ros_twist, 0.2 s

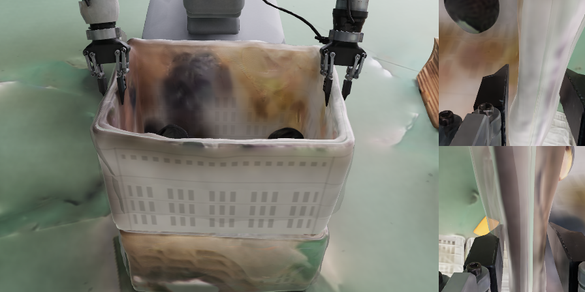R 703 -218 556, 43 9 -90, 4 99 12, 29. L 708 249 555, 43 -9 -90, 4 100 -8, 30. Camera 1452 -21 1149, -72 3 -70, 2 100 2

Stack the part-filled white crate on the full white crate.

right_twist: {linear: {x: -0.012, y: 0.007, z: -0.010}, angular: {x: 0.01, y: -0.01, z: -0.01}}
right_gripper: {position: 0.000}
left_twist: {linear: {x: -0.018, y: 0.009, z: -0.011}, angular: {x: 0.01, y: 0.01, z: -0.01}}
left_gripper: {position: 0.000}
